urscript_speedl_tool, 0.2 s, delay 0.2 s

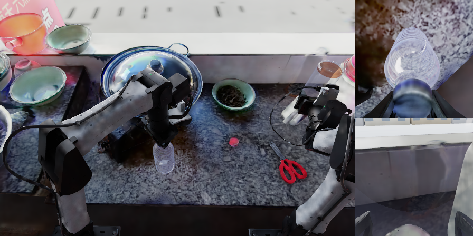R 500 625 584, 24 8 97, 97 0 -24, 77. L -57 609 373, 1 100 0, 60 -1 -80, 34. Camera 791, -1 80 61, 100 1 0

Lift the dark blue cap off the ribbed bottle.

speedl(in_tool([-0.026, -0.016, 0.001, 0.00, 0.05, -0.23]), a=5) # right
rq_move(84) # right
speedl(in_tool([0.000, 0.000, 0.000, 0.00, 0.00, 0.00]), a=5) # left
rq_move(191) # left
